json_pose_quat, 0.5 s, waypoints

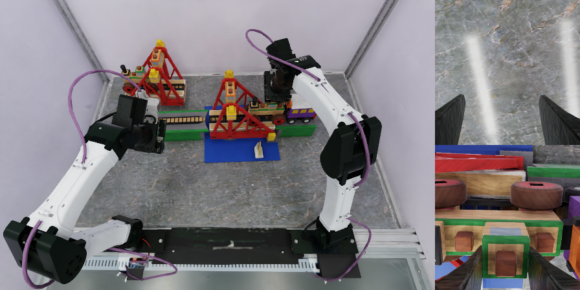R 451 -165 172, 50 2 -86, 4 -100 -1, 31. L 269 234 181, 56 -11 -82, -18 -98 0, 54. Camera -110 4 850, 49 3 -87, 1 -100 -3
{"right": {"position": [0.451, -0.165, 0.172], "rotation": [0.009, -0.965, -0.016, -0.261], "gripper": 0.031}, "left": {"position": [0.269, 0.234, 0.181], "rotation": [0.028, 0.951, -0.087, 0.296], "gripper": 0.054}}

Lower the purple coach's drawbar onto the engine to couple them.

{"right": {"position": [0.446, -0.164, 0.182], "rotation": [0.008, -0.966, -0.019, -0.258], "gripper": 0.043}, "left": {"position": [0.270, 0.233, 0.182], "rotation": [0.031, 0.951, -0.089, 0.296], "gripper": 0.055}}
